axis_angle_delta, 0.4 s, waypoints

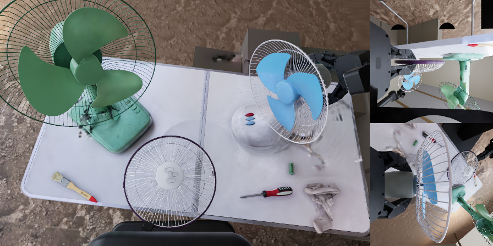R 498 -357 284, 22 44 -87, 82 39 41, 85. L 129 71 65, 92 -39 -1, 1 1 100, 16. Camera 140 -13 864, 38 -3 -92, 0 -100 3

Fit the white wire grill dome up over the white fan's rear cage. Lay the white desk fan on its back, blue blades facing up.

right position: -0.1 0.7 0.8; rotation: 0.53 -0.75 -0.39 1.4; gripper: 4.5
left position: 0.1 0.2 0.5; rotation: -0.12 -0.84 -0.53 0.9; gripper: 0.0
